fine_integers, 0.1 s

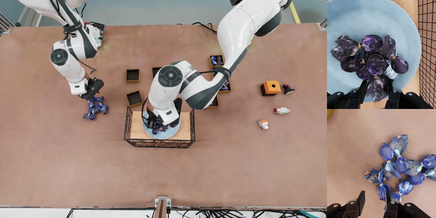R 404 -394 63, 0 -1 -100, 82 -57 1, 39. L 606 -45 196, 9 -24 -97, 97 -19 14, 40. Camera 825 29 934, -35 -2 -94, 0 100 -2
40426,-39408,6278,27742,14585,-30,3900,60646,-4465,19609,22468,18191,-1185,4023

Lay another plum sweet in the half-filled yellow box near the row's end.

41656,-38605,2961,27847,14507,-41,3859,60369,-4452,19620,22479,17937,-1546,4028
